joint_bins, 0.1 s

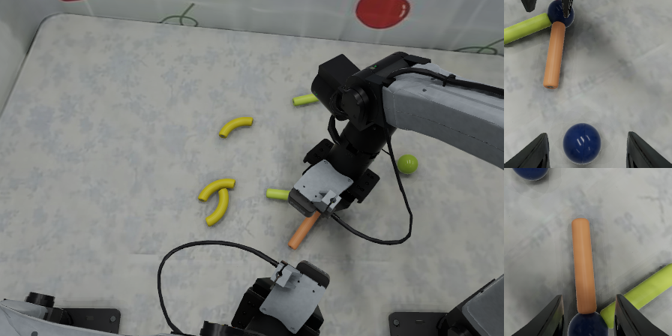R joints 32 101 66 -64 -27 -110, 193 -101 65, -34 31 -89, 64 77 2, 35. L joints -100 97 54 -23 -43 -59, 55 -58 76, 62 -41 -67, -52 -85 3, 51. Camera -20 -1 678, 41 1 -91, 1 -100 -1

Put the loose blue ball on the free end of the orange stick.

132 128 129 127 131 128 87 126 129 129 126 126 125 134
